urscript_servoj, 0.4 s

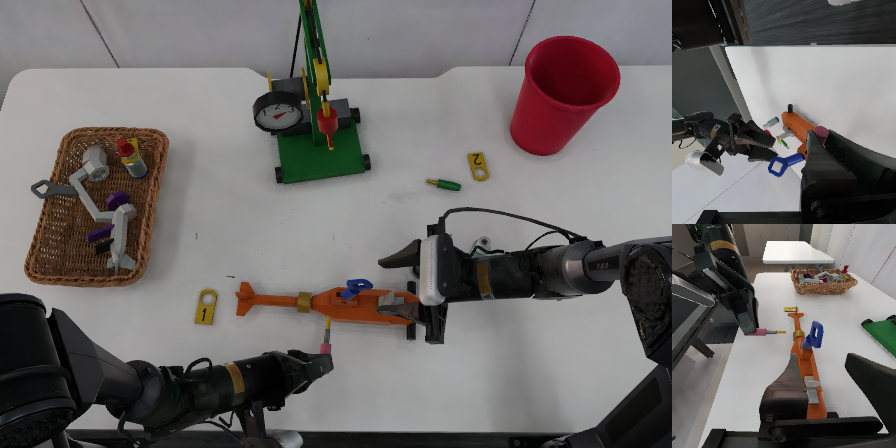R joints 6 105 -29 -87 -57 16, 236 -89 125, 9 87 -49, 100 -10 2, 62. L joints -62 105 -13 7 -51 109, 131 9 96, 28 -76 -59, 8 63 -77, 14. Camera -8 -24 853, 43 1 -90, -1 -100 -2
servoj([0.1101, 1.8395, -0.5102, -1.5102, -0.9988, 0.2835]) # right
rq_move(96) # right
servoj([-1.0814, 1.8397, -0.2286, 0.1183, -0.8948, 1.8986]) # left
rq_move(218) # left

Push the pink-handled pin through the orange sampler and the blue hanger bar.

servoj([0.1061, 1.8403, -0.5136, -1.5145, -1.0190, 0.2871]) # right
rq_move(95) # right
rq_move(255) # left
